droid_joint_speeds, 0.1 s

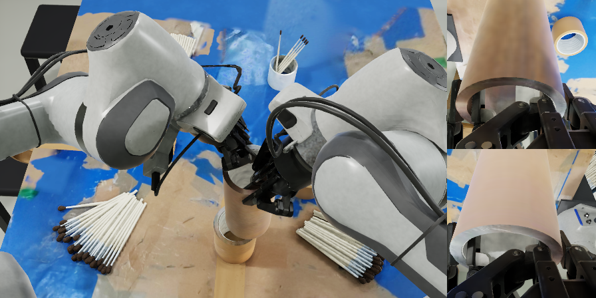R joints 36 -56 -5 -158 24 115 -73, 224 -52 370, -6 49 -87, -99 -12 0, 16. L joints -53 -35 11 -147 -20 135 51, 306 -51 368, 6 -50 -86, 99 11 0, 15. Camera -60 -23 993, 51 3 -86, 5 -100 0

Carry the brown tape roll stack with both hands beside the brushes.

[0.07, 0.40, 0.11, 0.24, 0.11, 0.21, 0.01, 0.99, 0.12, -0.05, 0.16, 0.06, 0.06, -0.18, 0.17, 1.00]
